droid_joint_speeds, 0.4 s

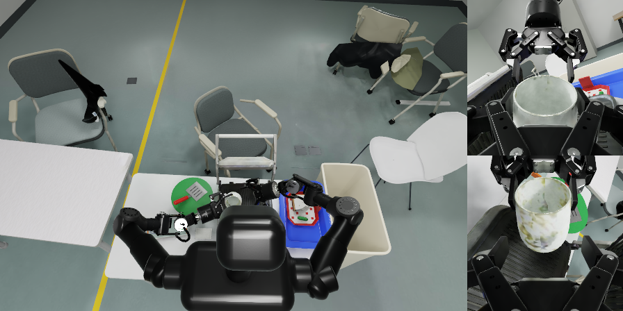R joints 83 -34 -7 79 39 19 -36, 363 -17 314, -1 78 -62, 77 41 50, 86. L joints -56 38 11 -99 -23 -29 -26, 337 26 313, 46 -89 0, -77 -40 -50, 74. Camera -135 25 1423, 55 2 -84, 7 -100 2

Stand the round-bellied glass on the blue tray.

[-0.02, 0.08, -0.01, -0.03, -0.02, -0.02, 0.06, 0.00, 0.00, 0.00, 0.00, 0.00, 0.00, 0.00, 0.00, 0.62]
